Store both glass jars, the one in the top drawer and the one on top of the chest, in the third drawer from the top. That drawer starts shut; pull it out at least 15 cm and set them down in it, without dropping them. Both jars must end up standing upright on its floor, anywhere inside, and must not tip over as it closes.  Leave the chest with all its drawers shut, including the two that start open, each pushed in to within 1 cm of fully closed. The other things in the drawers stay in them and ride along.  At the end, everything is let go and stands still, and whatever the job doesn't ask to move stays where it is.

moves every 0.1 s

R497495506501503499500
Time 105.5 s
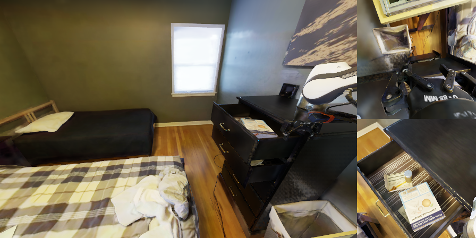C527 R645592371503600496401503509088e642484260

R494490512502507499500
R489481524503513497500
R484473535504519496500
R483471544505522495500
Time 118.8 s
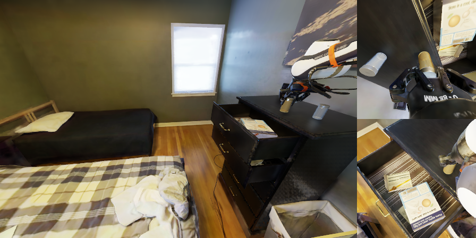C527 R671566430513595529408500539044e644483295

R499516495502498499490
R499514497
R500510498
R500508499
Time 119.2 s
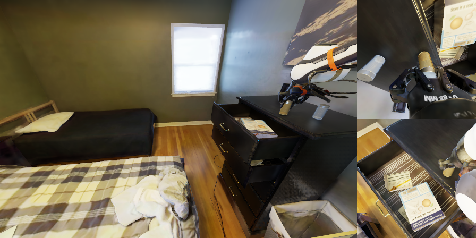C527 R671569430513595529408500538044e644483295

R500505499502499499530
R501504500502499499530
R501503500502499499530
R501503500502499499521
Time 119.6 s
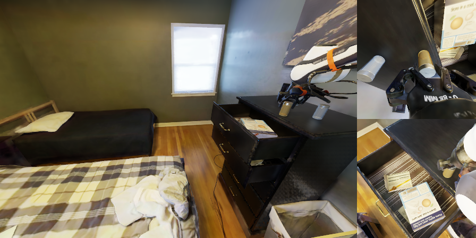C527 R671570430513595530408500538067e644483295

R501503499502499499512
R500504499
R500503498
R499501498
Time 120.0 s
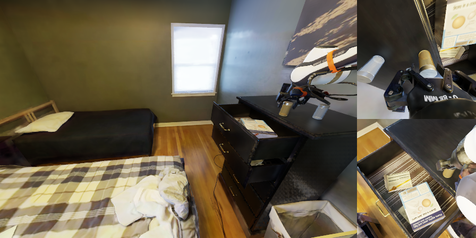C527 R671571430513594531407500538074e644483295

R498499498
R498498498
R499498498
hold
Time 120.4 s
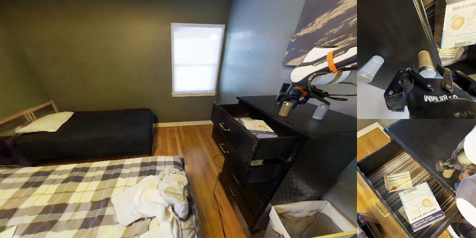C527 R671571430513594532407500537074e644483294

hold
R501492500
R501484500
R500467500
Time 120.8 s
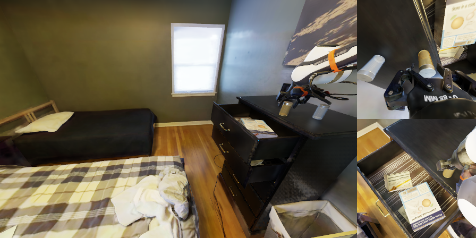C527 R671569429513594532407500538074e644483293

R500452500
R493445499
R485444499
R479456499
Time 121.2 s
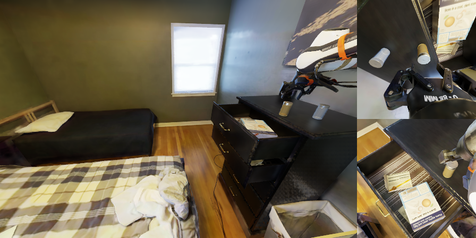C527 R669553429514593533407501537074e643482289

R476469499
R482484500498501502500
R488494502498502502500
R493499502498503502500
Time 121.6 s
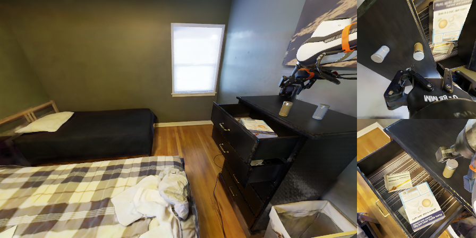C527 R665547428514593534406501535074e642482286

R496500503498503503500
R496500503498503503500
R496500503498503502500
R496500504498502502500
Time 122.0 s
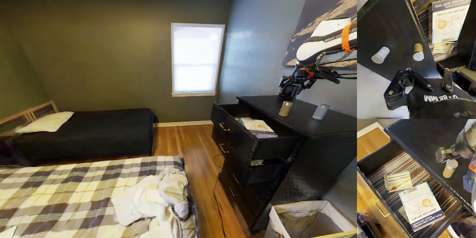C527 R665547427514594533407501536074e642482287

R497500505
R499501504
R501501503
R501501501
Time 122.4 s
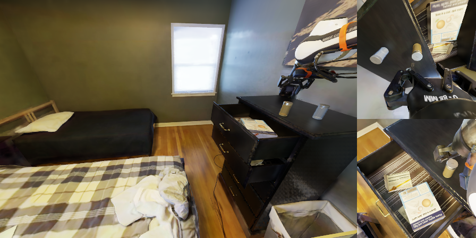C527 R664548429513594531407501537074e642482288

hold
hold
hold
hold
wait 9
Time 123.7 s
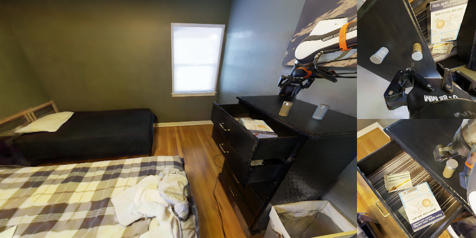C527 R664547429513594531407500537074e642482288

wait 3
R491505497499498497500
R482509496499496495500
R470514494498493490500
R463516492498491487500
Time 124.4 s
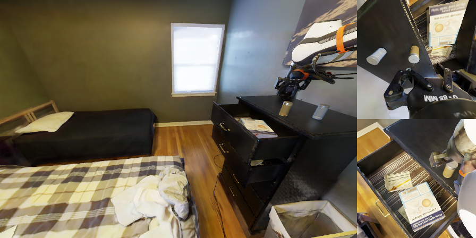C527 R658550427515594530406505532074e641482288

R460517492498491485500
R459517492498491485500
R460517492499491485500
R460517492499491485500
